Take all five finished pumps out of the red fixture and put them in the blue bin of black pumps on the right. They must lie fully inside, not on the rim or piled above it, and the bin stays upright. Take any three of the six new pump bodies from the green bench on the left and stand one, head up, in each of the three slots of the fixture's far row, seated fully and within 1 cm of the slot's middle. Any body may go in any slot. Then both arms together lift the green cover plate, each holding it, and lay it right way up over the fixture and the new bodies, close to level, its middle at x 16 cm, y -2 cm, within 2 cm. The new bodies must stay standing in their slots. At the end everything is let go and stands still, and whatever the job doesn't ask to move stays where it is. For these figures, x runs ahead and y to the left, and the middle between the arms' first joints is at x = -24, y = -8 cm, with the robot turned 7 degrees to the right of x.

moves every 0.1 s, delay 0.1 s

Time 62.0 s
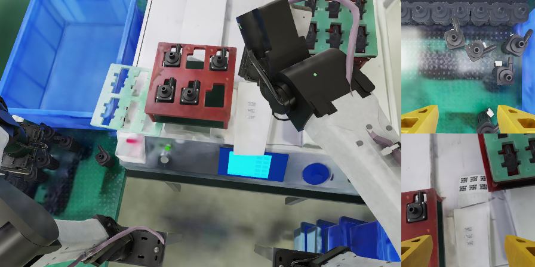C570 R523619326513573567597505475061 L380668292464593502509501600049

R467509520501497496500 L461512499502485503500
R467511521501497496500 L464515499502488503500
R467513522501497496500 L465518501502490504500
R468516522501497496500 L468519500502491504500
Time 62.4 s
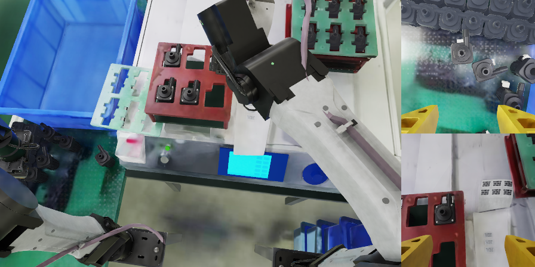C570 R509620331508571570598505483061 L372677291466594498495501600049

R476526520500498495500 L474520499501494503500
R485532518499499495500 L479518498500495503500
R493535516498500494500 L483516498500497502500
R496534513498500493500 L486514497500497502500
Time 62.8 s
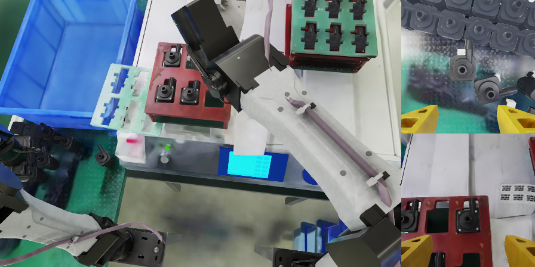C570 R500624337505570571599507487061 L366687291466594496490500599049

R498533510497499493500 L488511496
R501533507497500493500 L491509496
R504533505496500492500 L494508495499499501500
R505534503495500492500 L495507495
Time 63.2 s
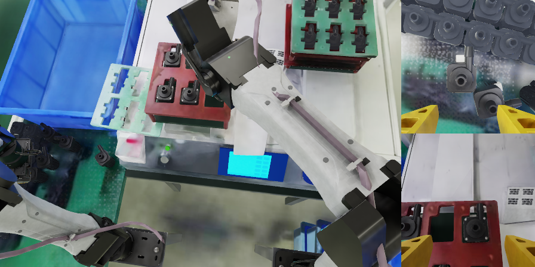C570 R498627341504569572599507488061 L364691290465594496488499599049

R506535502495500492500 L495506496
R507535502495500492500 L494505496
R508534502495500492500 L495504496
R508532502495501493500 L496504495498500500500
